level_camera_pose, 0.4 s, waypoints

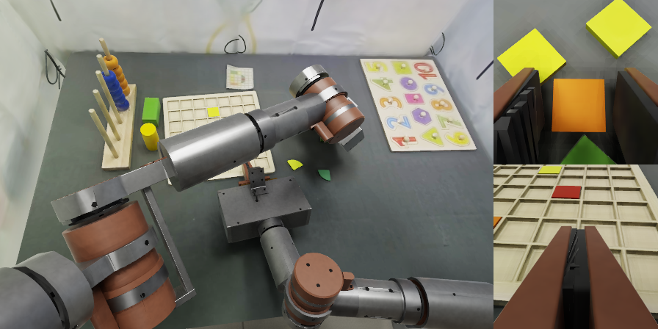R 49 535 269, -23 37 90, 97 0 25, 0. L 253 543 392, 48 81 33, 58 -1 -82, 31. Camera 564, 8 88 46, 100 -9 0
R512634317477537590597500525000 L563636348548581533558499418031

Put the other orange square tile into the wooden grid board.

R513634317477538590597499525000 L563636348548581533558500418019
